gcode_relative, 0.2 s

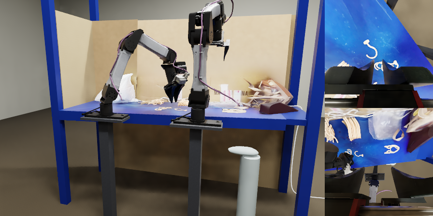R 279 -277 293, 45 -1 -89, -2 -100 0, 87. L 249 -61 58, -26 -34 -91, -76 65 -2, 26. Camera -1009 -361 268, 94 28 -19, 28 -96 0

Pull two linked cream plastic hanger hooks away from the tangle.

T2 G91 G1 X-0.8 Y8.5 Z4.9 A-2.8 B0.7 C7.3 S25.8
